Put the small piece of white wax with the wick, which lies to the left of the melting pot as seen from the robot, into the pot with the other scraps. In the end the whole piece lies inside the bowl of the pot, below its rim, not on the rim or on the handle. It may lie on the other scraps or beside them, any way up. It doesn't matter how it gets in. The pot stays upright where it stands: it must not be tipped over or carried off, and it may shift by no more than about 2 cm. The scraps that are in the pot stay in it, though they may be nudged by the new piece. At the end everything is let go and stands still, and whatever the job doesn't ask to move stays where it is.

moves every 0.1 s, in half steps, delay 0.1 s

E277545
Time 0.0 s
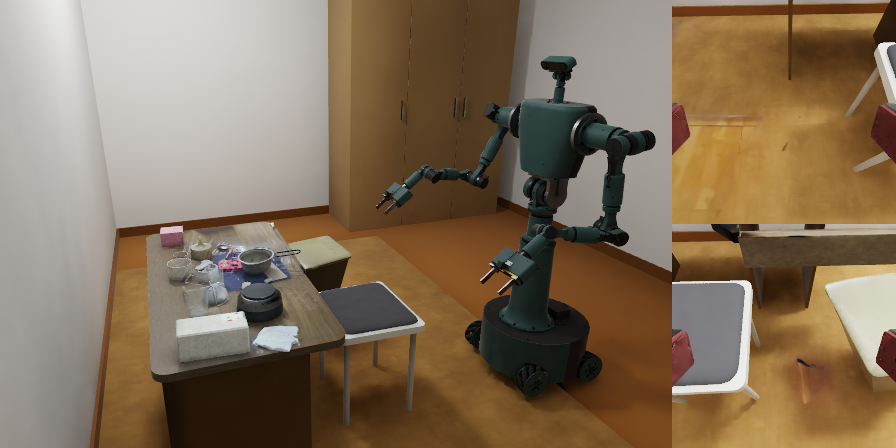C520 R549695829427563473466501594087e666667880 L631703642425559469464503593086e754671687 E491532

R502496488 L497496503 E277545
R502498488 L498496502 E320518
R502498494 E390501
E461500
E495500
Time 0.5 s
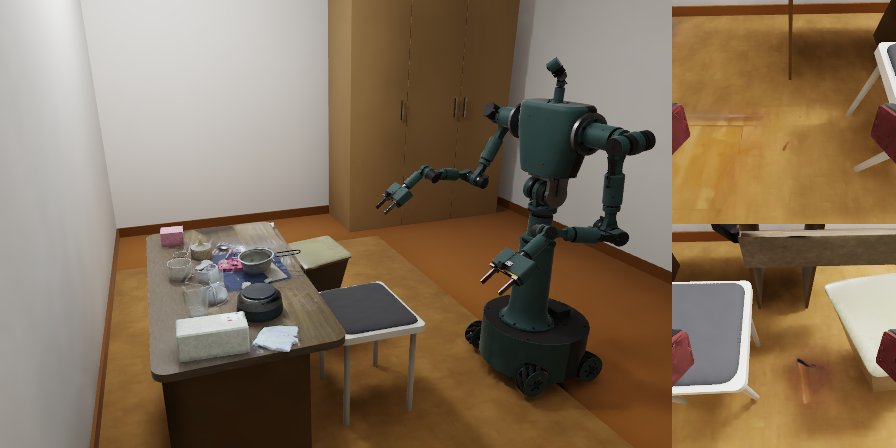C520 R548695829427563473466501594087e666667880 L631703642425559469464503593086e754671687 E456539

hold
hold
R503498507497504497460
R507498515492508493460
R518492540479524479463e492496530
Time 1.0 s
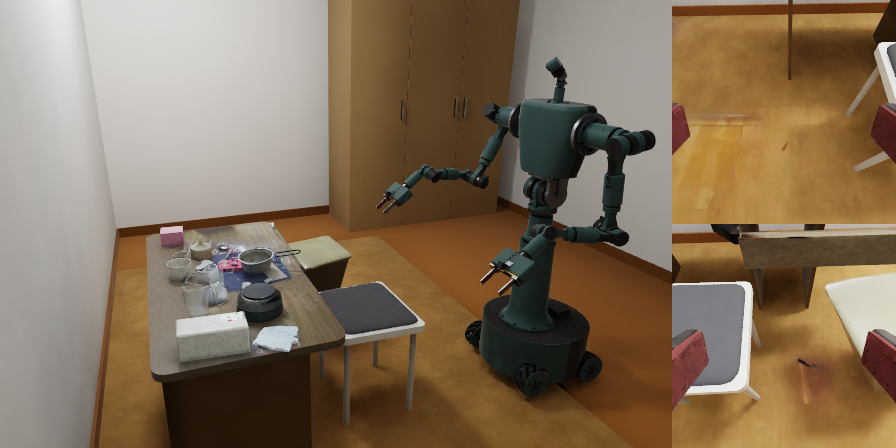C520 R549695829427563473467503594063e665667881 L631704642425559469464503593086e754671687 E455539

R528484568467538466481e491496533
R535480587465548461492
R538480590461556456500
R537478593462560458500
R538476590464560459500
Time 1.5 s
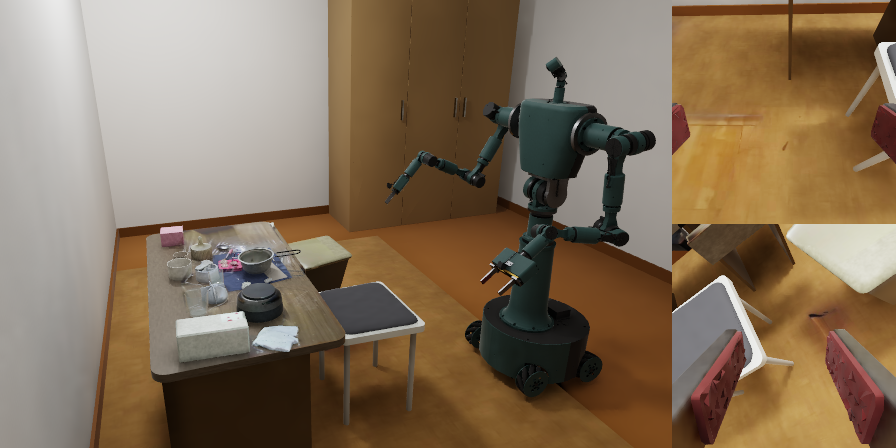C520 R558691850441578479516536592037e663666883 L631704642425559469463503593086e754671687 E455539

R539478592469564459500
R537478593471566460500
R537476593475568463500
R537476593477570464500
R539476592482570464500
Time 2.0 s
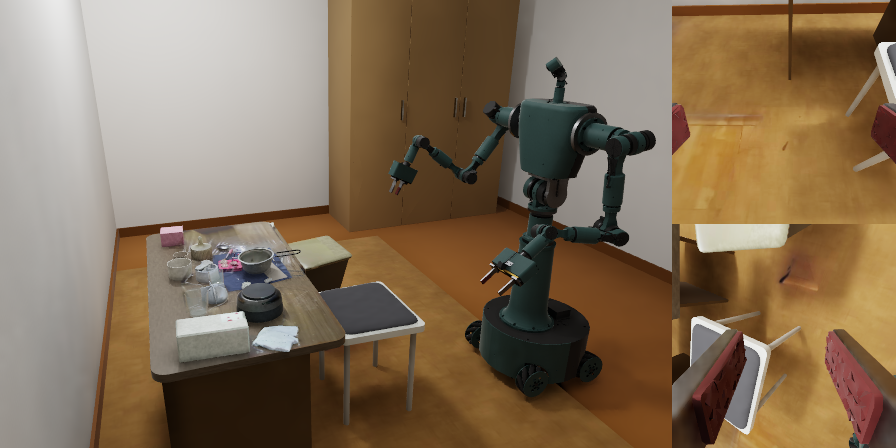C520 R569685873462591485577540549037e655663880 L631704642425559469463503593086e754671687 E455539

R539476592485572465500
R537476593490574467500
R537478593492574468500
R538478595497576469500
R538476595500578470500
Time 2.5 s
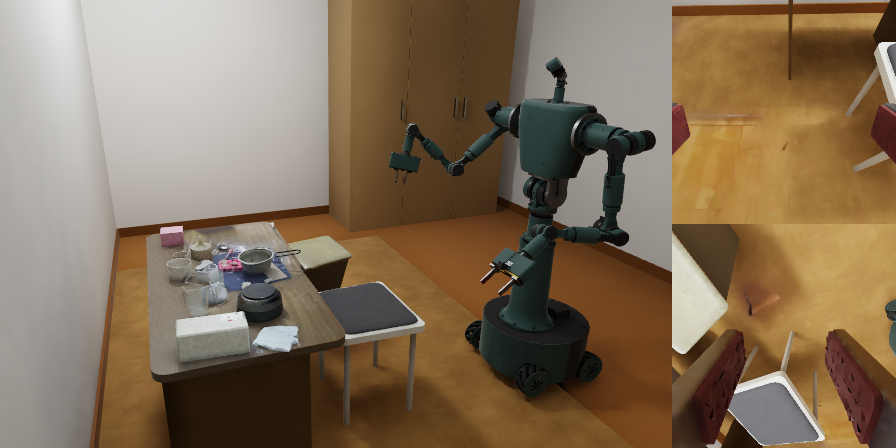C520 R579680898485599493597514481037e642656882 L631704642425559469463503593086e754671687 E455539

R538476595503578472500
R538476595508576474500
R538476595511576475500
R540476594514576476500
R533480579515564480500
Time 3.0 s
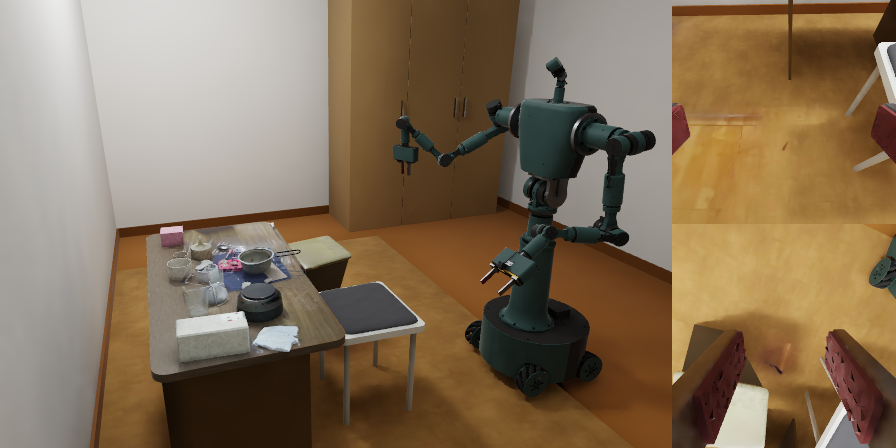C520 R590674923509600502560497420037e632647890 L631704642425559469463503593086e754671687 E455539

R527484565515552485500
R515490539509532491500
R509494520505514496500
R503498507
hold
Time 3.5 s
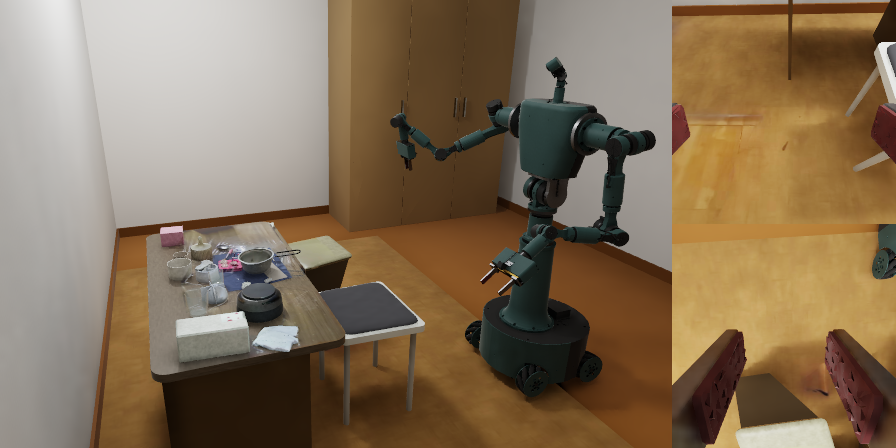C520 R595671935520598506530500405037e629642895 L631704642425559469463503593086e754671687 E455539

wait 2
B504503502
B508506506
B511509508
B514512509
B514512511
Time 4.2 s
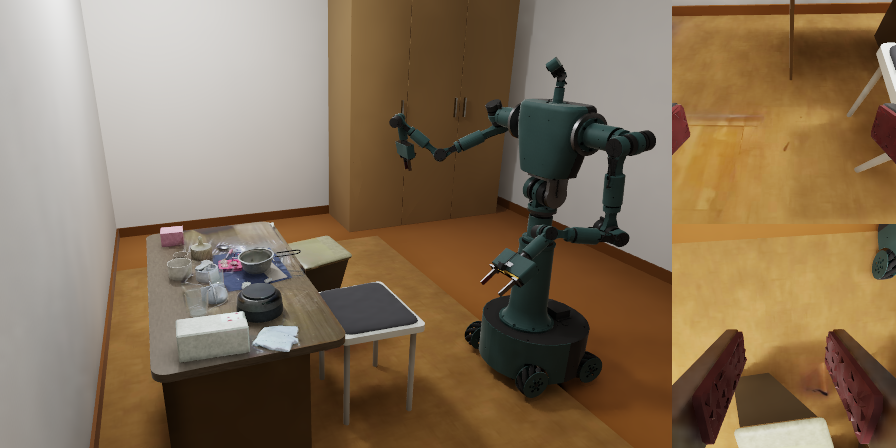C520 R592671932520598506531500405037e627642893 L631704639426559468463503593086e754671685 E455539

B514512511
B514512511
B514512511
B514512511
B514513512
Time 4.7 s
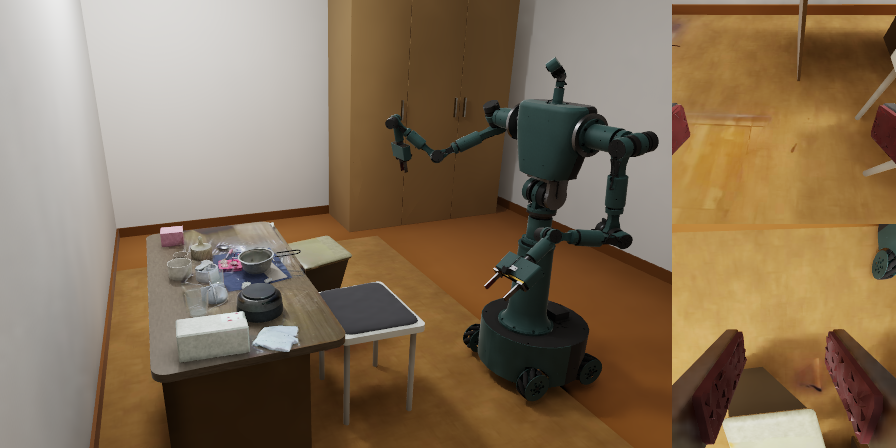C520 R586671923520598507533500406037e622642885 L632704632426559467460503592086e754671681 E455539

B514513512
B515513511
B515512511
B515512511
B514512511
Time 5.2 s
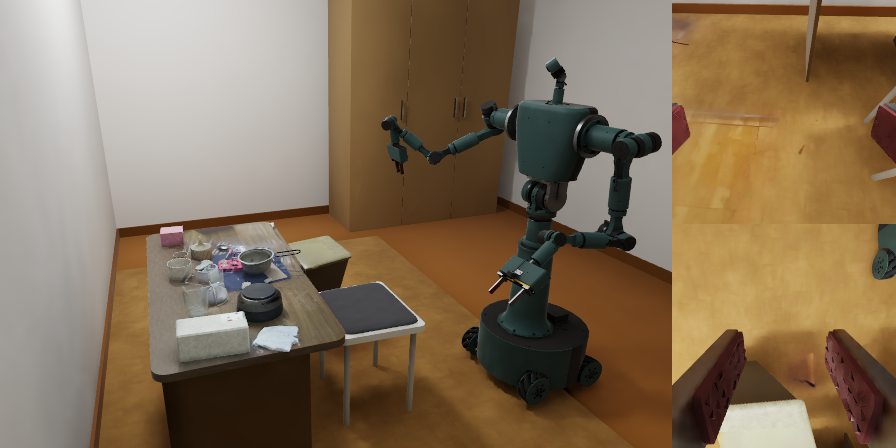C520 R580671913520598508536500407037e617642876 L634704623427559465458503591086e755671676 E455539

B514512511
B514512512
B514512511
B514512511
B514512511
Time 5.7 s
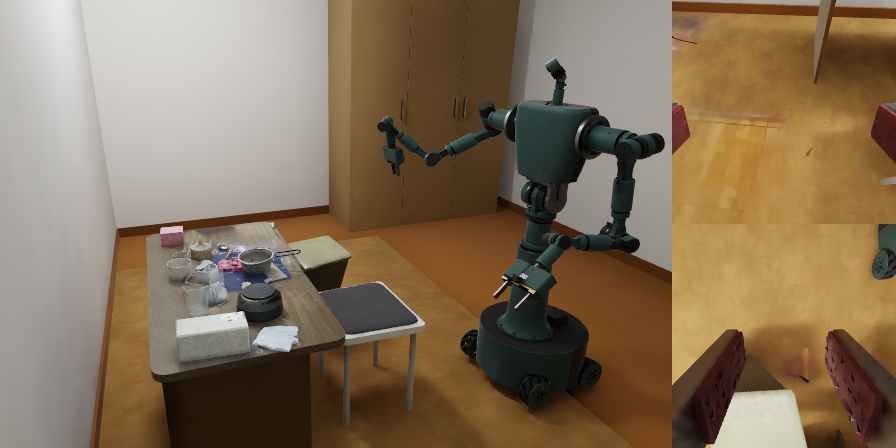C520 R574671903519598508538500408037e611642867 L636704615428559462455503589086e755671671 E455539

B514512511
B515512511
B515512512
B515512512
B514512512
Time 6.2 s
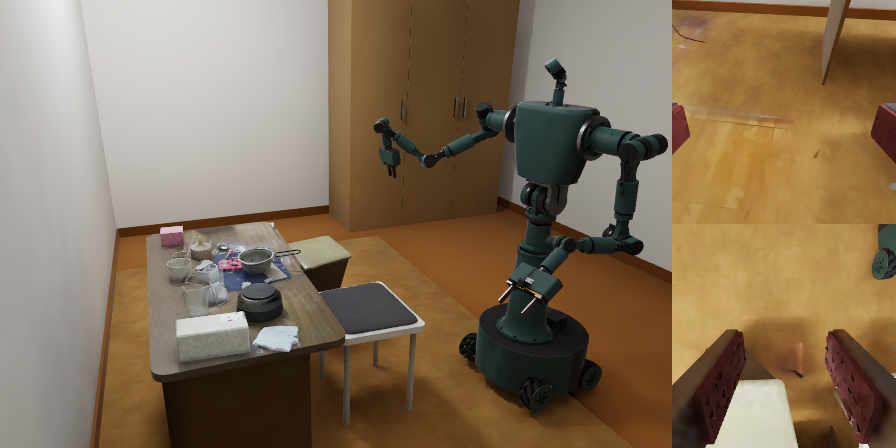C520 R568671893519598509541500409037e607642858 L638704607429559461453503588086e756671666 E455539

B514512511
B514512511
B514512511
B514512511
B514512511
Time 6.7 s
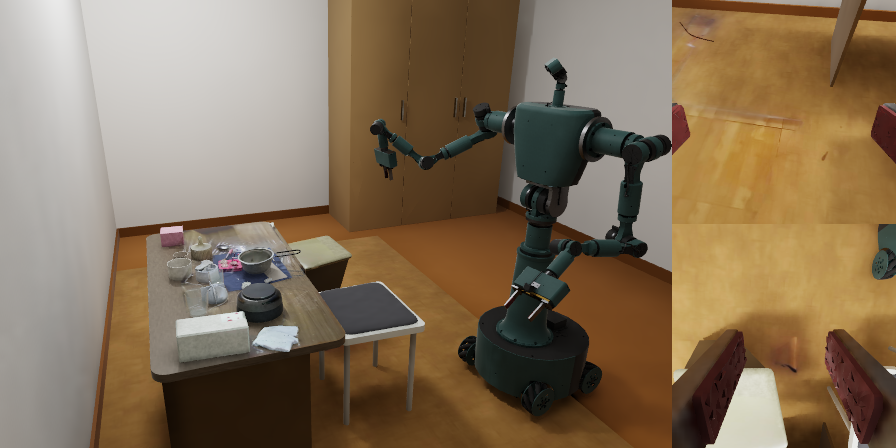C520 R562671883519598509543500410037e602642849 L641704599431559459450503587086e756671661 E455539

B514512512
B515512512
B515512511
B515513511
B515511511
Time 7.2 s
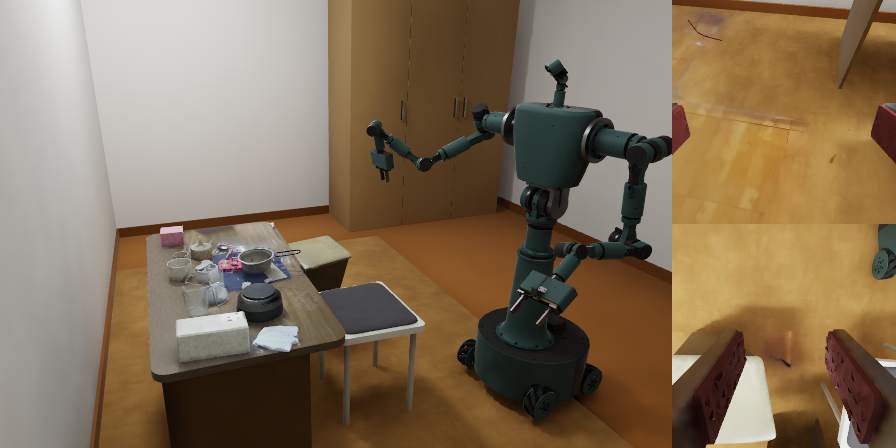C520 R556671872519598510546500411037e597642839 L644704590432559456448503585086e757671656 E455539

B516510511
B516508512
B517508511
B517507511
B517508511
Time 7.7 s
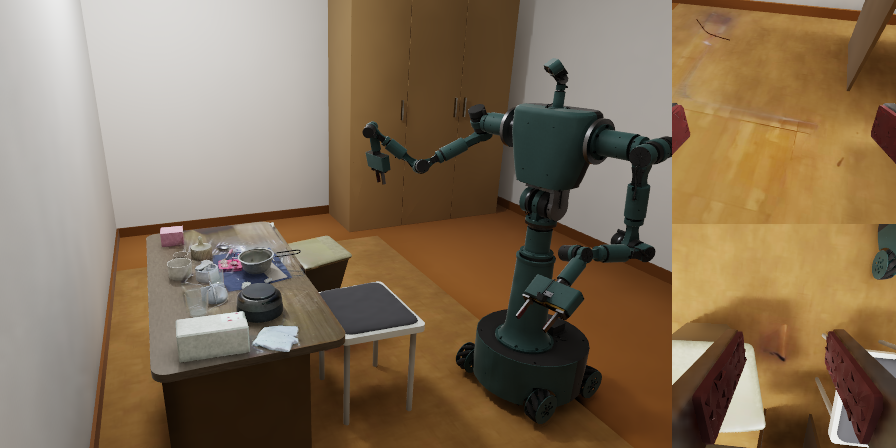C520 R551671863518598510549500413037e592642831 L646704583433559455445503584086e757671652 E455539

B517507511
B517507511
B517507511
B517507512
B517508512
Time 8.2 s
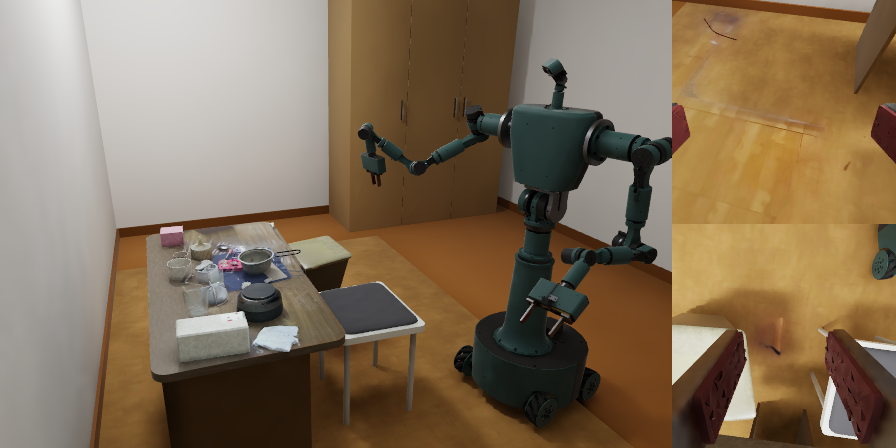C520 R545671853518598511551500414037e587642823 L647704576434559453443503582086e757671648 E455539

B517508511
B517508511
B517507511
B517507511
B517507512
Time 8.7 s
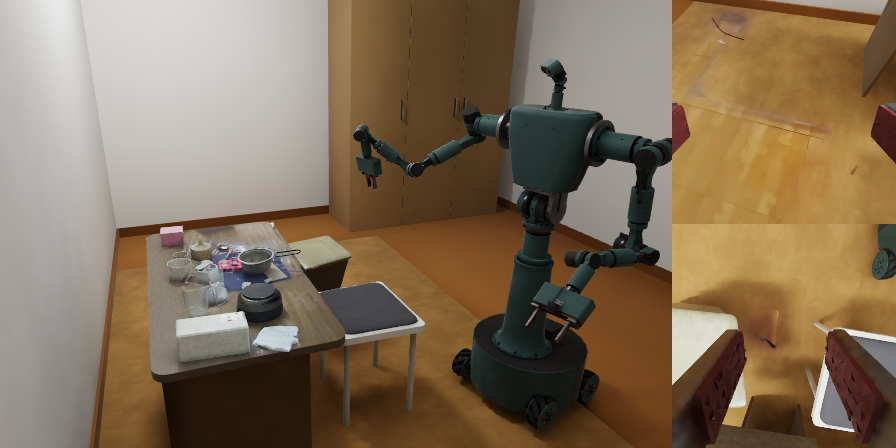C520 R539671843518598511553500415037e582642814 L649704569436559451441503581086e756671644 E455539

B517507512
B517507511
B517507511
B517507511
B517508511
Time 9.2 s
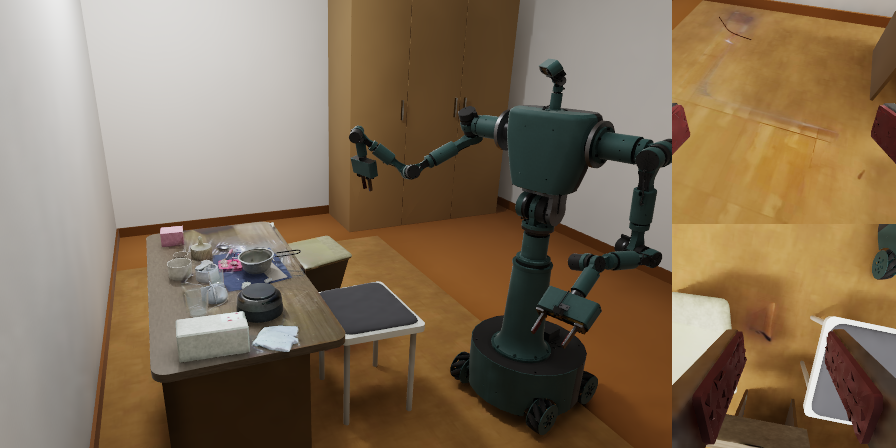C520 R532671832517598512556500417037e576642804 L651704562437559449438503579086e756671640 E455539

B517508511
B517508511
B517507511
B517507512
B517507511
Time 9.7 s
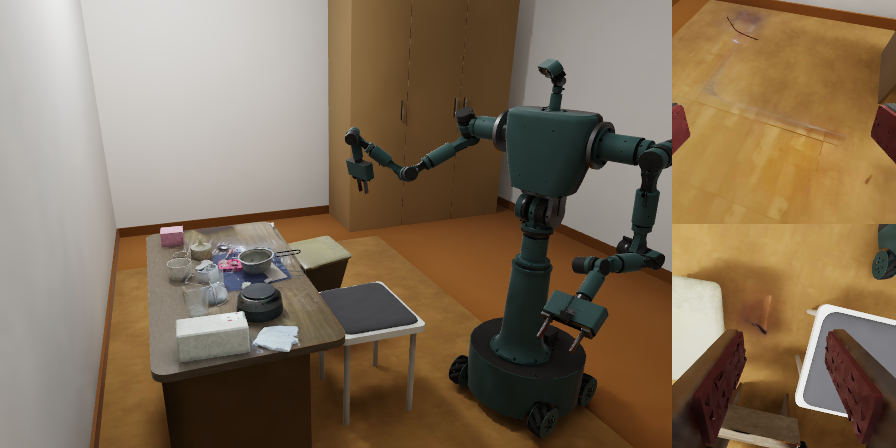C520 R527671822517598512558500419037e572642796 L653704556439559447436503577086e756671636 E455539

B517507512
B517507512
B517507511
B517507511
B517507511
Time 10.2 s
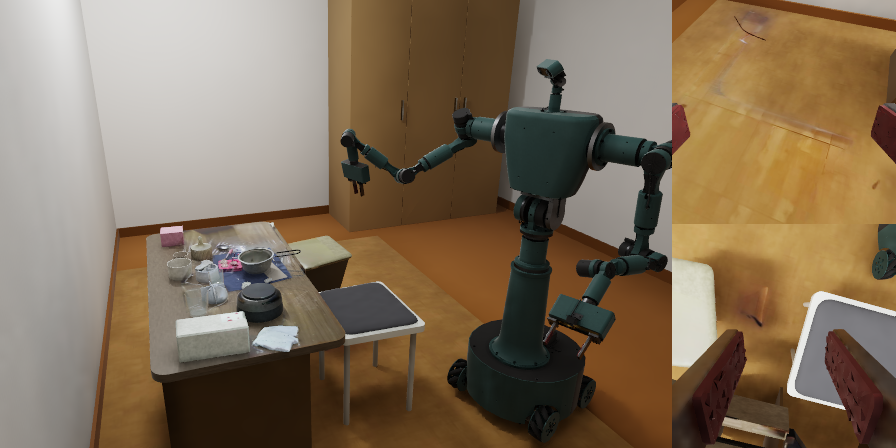C520 R521671811517598513561500420037e567642786 L655704548440559446434503575086e756671632 E455539

B517507511
B517508511
B517508512
B517506511
B518504511
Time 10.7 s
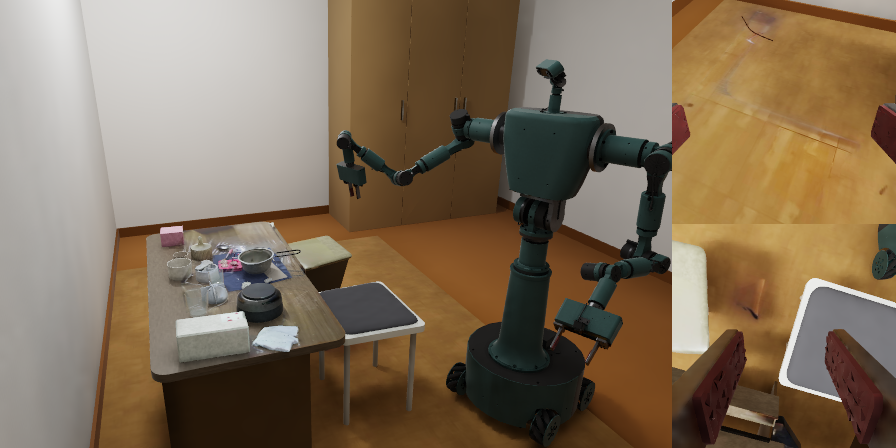C520 R517671800516598513563500422037e563642776 L658704541442559444432503573086e756671628 E455539

B518503512
B518502511
B518502511
B518502511
B518502511
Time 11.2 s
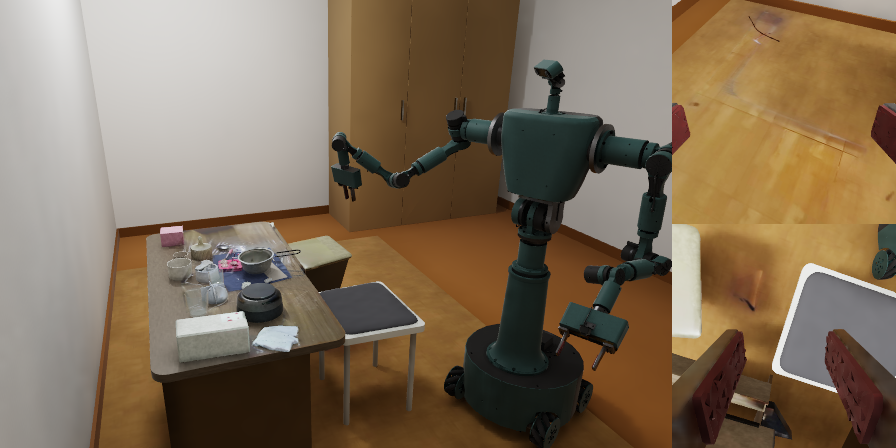C520 R511671791516598514565500424037e558642768 L659704536443559442430503571086e755671625 E455539

B518502511
B518502511
B519502512
B519502512
B519502511
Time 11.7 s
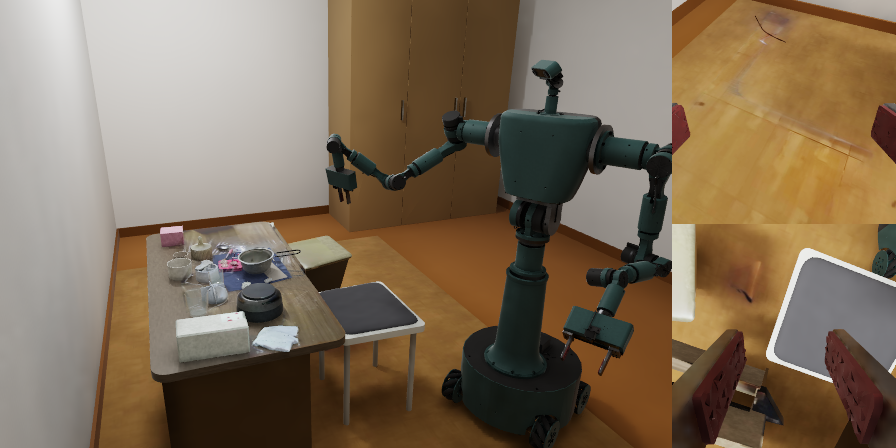C520 R505671781516598514567500426037e553642759 L660704530445559441428503569086e754671622 E455539

B518502511
B518502511
B518502511
B518502511
B519502512
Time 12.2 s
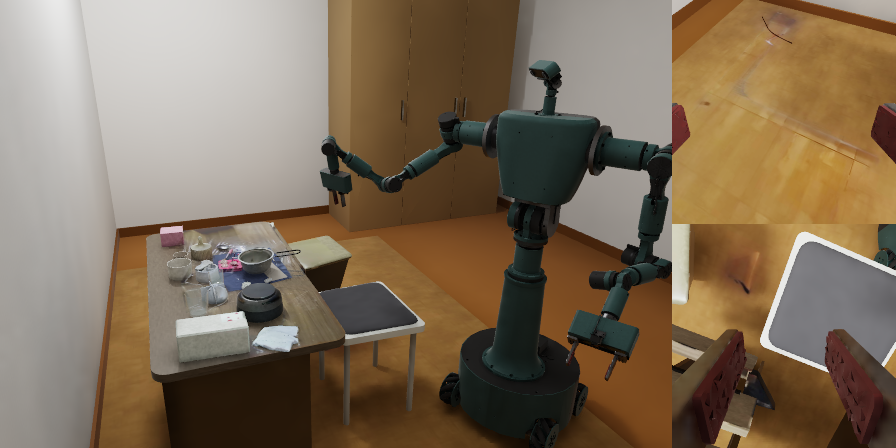C520 R500671772515598514569500428037e548642752 L662704525447559439426503567086e753671620 E455539

B518502512
B518502512
B518502511
B518502511
B519502511
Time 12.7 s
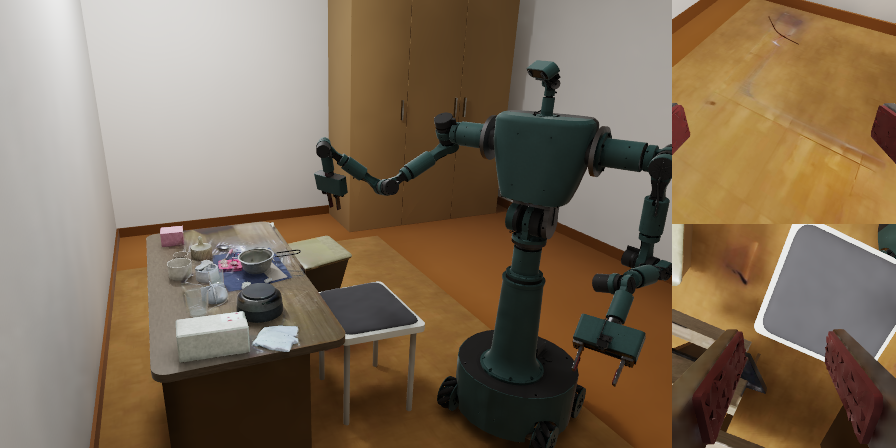C520 R494671761515598515571500430037e543642743 L663704520448559438424503565086e752671617 E455539

B519502511
B519502511
B518502511
B518502511
B518501511
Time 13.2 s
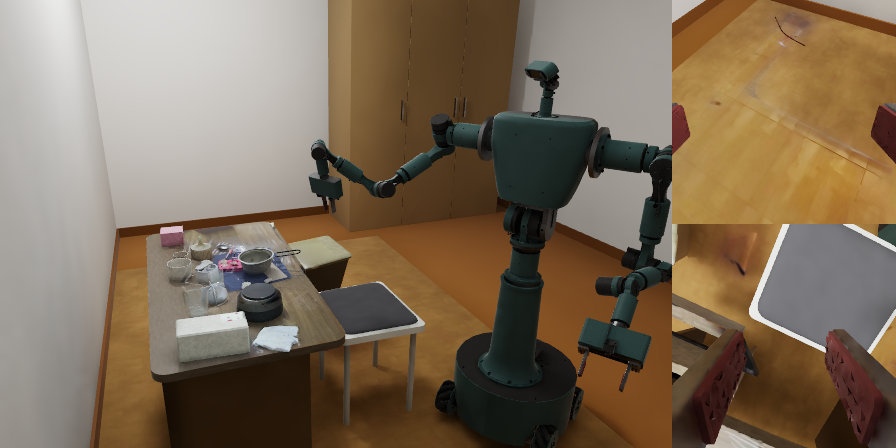C520 R489671751514598515573500432037e539642734 L665704514450559436422503563086e750671614 E455539

B518501511
B518501512
B518502512
B519502512
B519502511
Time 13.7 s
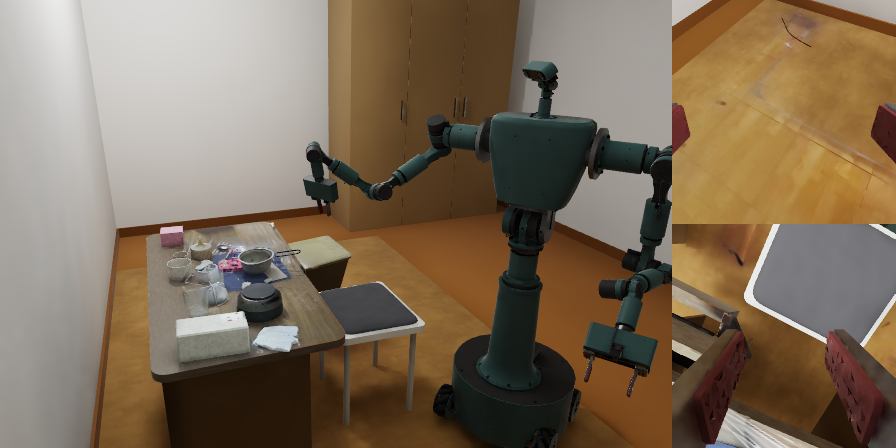C520 R485671741514598516575500434037e534642725 L667704509452559435421503561086e749671611 E455539

B519502511
B519502511
B518500511
B518499511
B518497511
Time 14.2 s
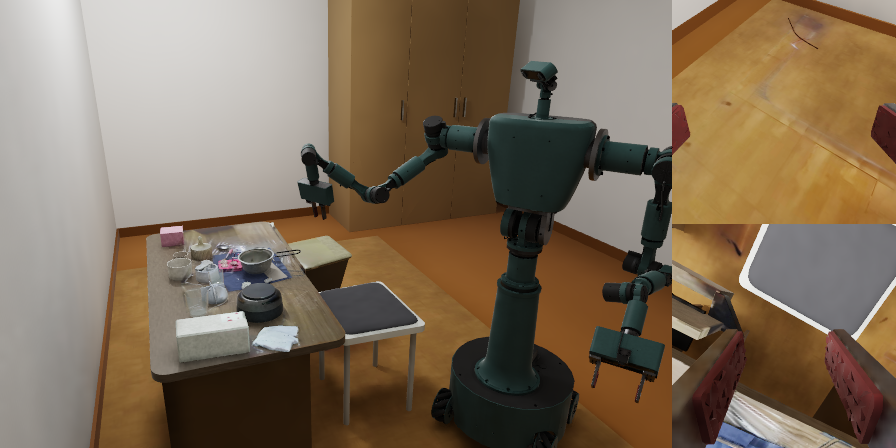C520 R480671729513598516577500436037e530642715 L669704503454559434419503558086e748671607 E455539

B518497511
B518497512
B518497512
B518496511
B519496511
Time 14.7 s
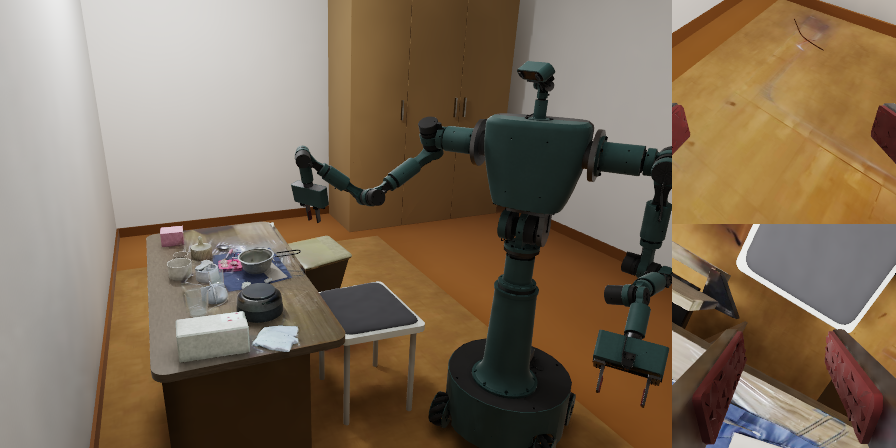C520 R475671721513598516578500438037e525642707 L670704499456559432417503556086e746671606 E455539

B519496511
B519496511
B518497512
B518497511
B518497511
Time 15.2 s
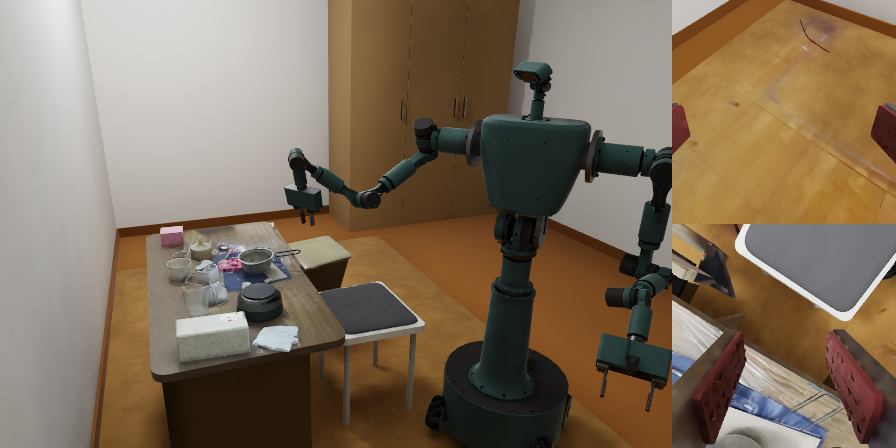C520 R469671711512598517580500440037e520642699 L670704495458559431416503554086e744671604 E455539

B518496512
B518496511
B518496511
B519496511
B519496511
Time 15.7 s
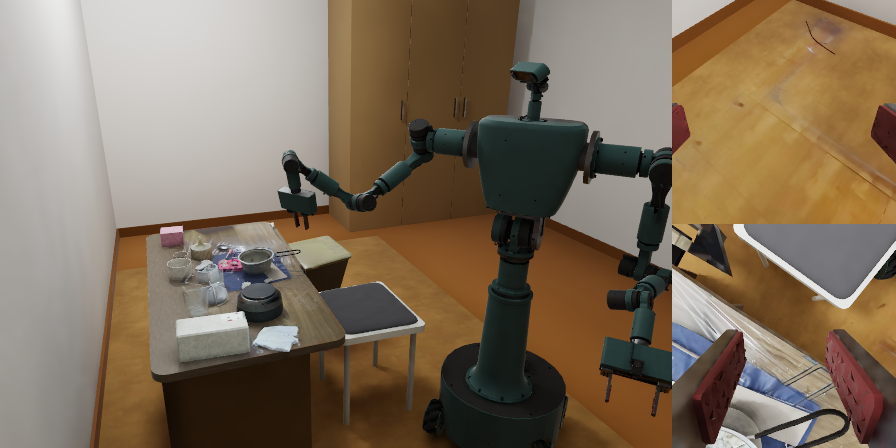C520 R464671700512598517582500443037e515642690 L671704491460559430414503551086e742671601 E455539

B519496512
B518497512
B518497511
B518497511
B518496511
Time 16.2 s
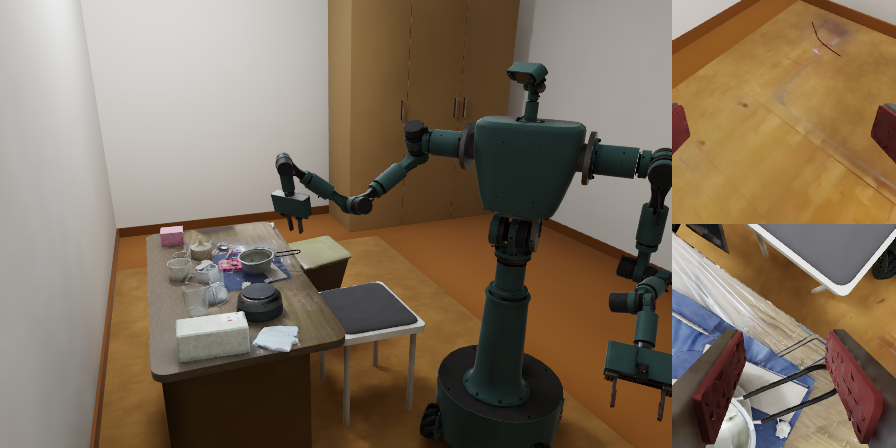C520 R459671690511598518584500445037e510642681 L673704487462559429413503549086e740671599 E455539

B519496511
B519496511
B519496511
B518496511
B518496511
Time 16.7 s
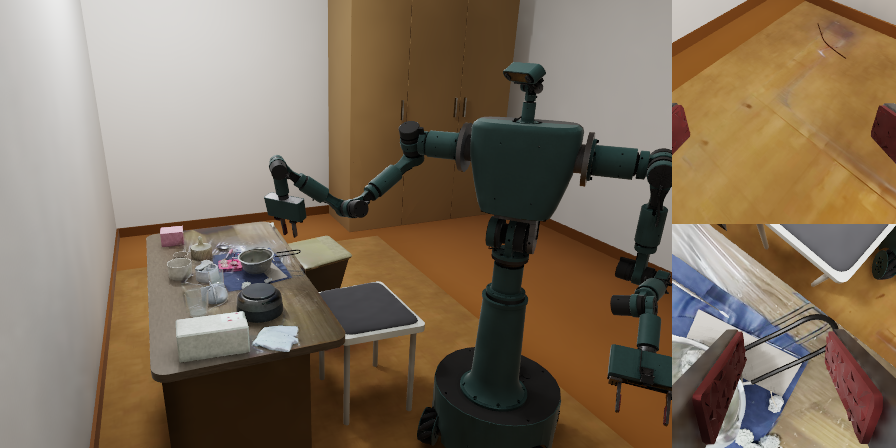C520 R455671681511598518585500447037e506642673 L673704483464559428412503547086e738671597 E455539

B518496511
B518497512
B518497512
B518497512
B518496512
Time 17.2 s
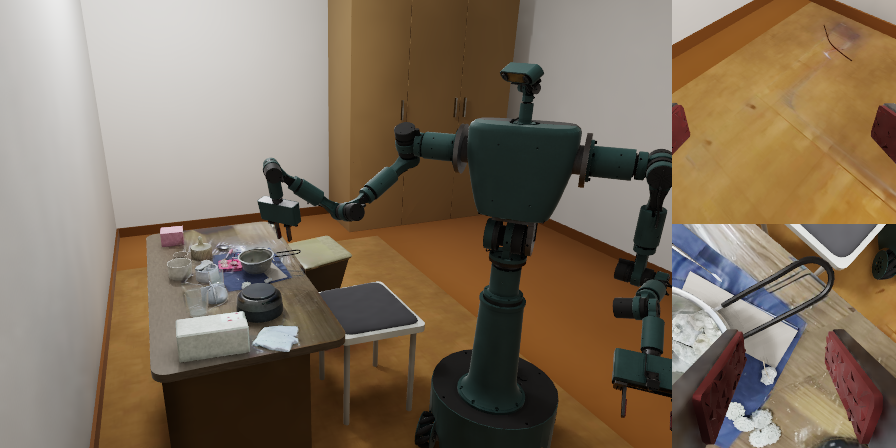C520 R450671669510598518587500450037e502642664 L675704479466559427410503544086e736671595 E455539

B519496511
B514497508
B509498505
hold
hold
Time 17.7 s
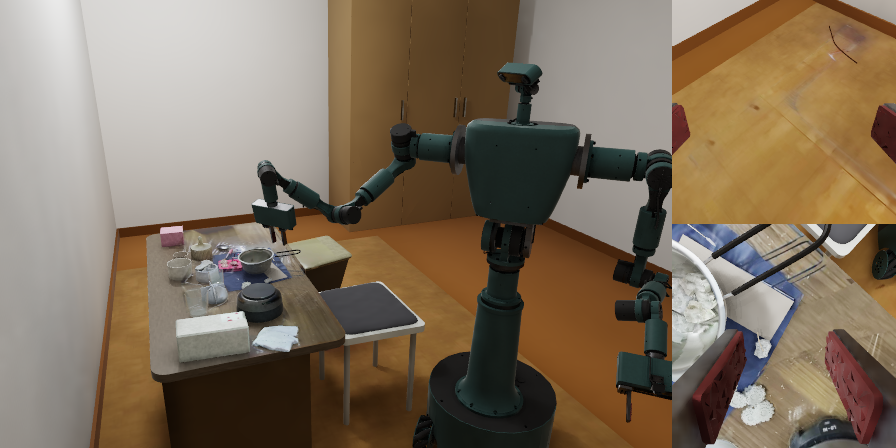C520 R447671662510598518588500452037e499642658 L676704476467559426409503542086e734671593 E455539

hold
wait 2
R495504496499502502500
R488508492
R470530483497506508500
R456552476495512513500
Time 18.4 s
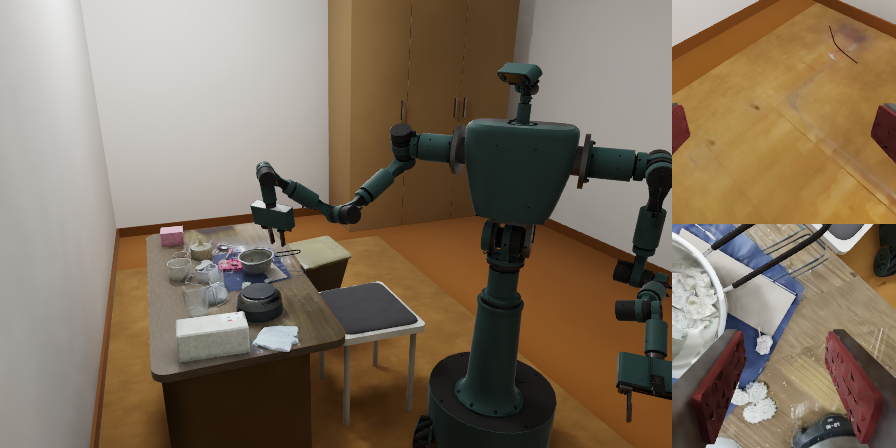C520 R445672661509598518586501450037e500642657 L676704476467559426409503542086e734671593 E455539

R462574482495514515500
R471588492495514515500
R485580501498510512500e527538527
R494568504499506508500e525534526
R498542506
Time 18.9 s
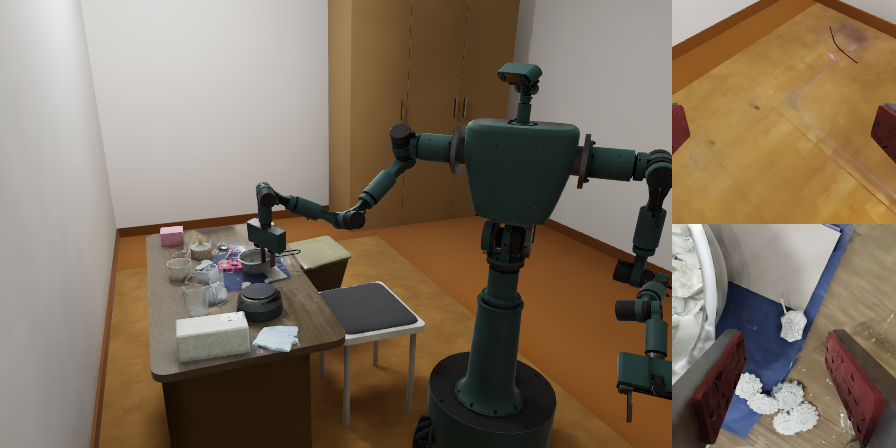C520 R436693659497599514579511440037e504648660 L676704476467559426409503542086e734671593 E455539

R499520502
R500508500
hold
hold
hold
R501506498498502499491
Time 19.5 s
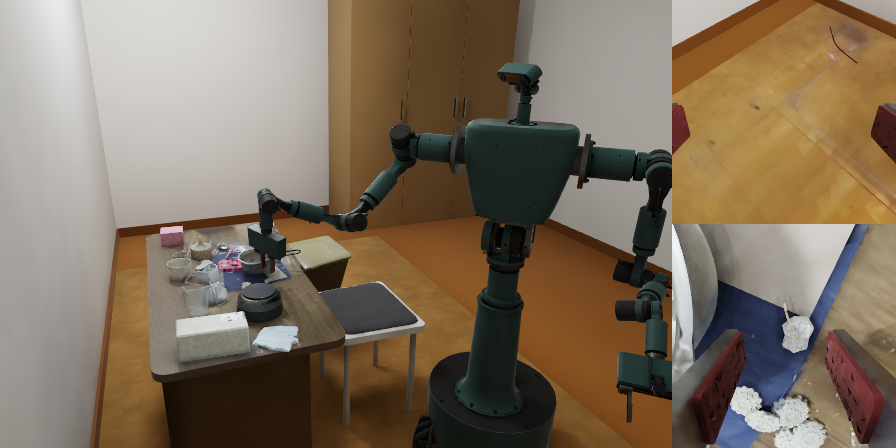C520 R436695659497599514579511439037e506651662 L676704476467559426409503542086e734671593 E455539

R502514494498504499491
R502532494500508500500
R502546494500512500500
R503542497500508500500
R502532501
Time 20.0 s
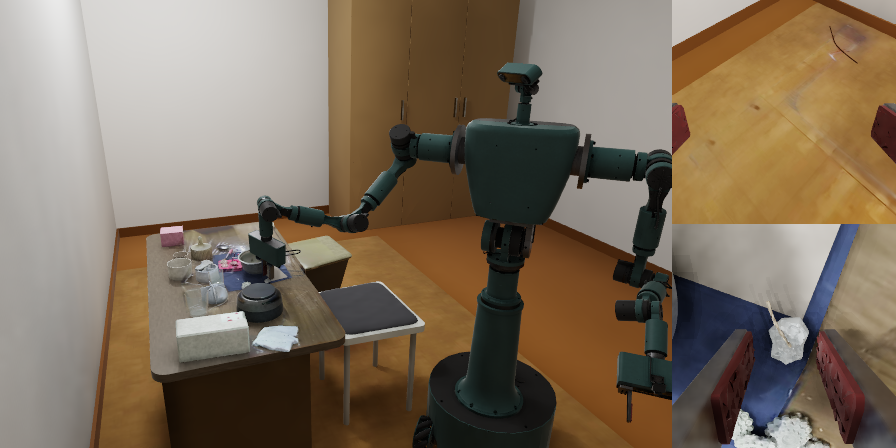C520 R437702658498599513575510434029e507652662 L676704476467559426409503542086e734671593 E455539

R499520502
R500510500
R500502500500500500486
R500500500500500500486
R500500500500500500494
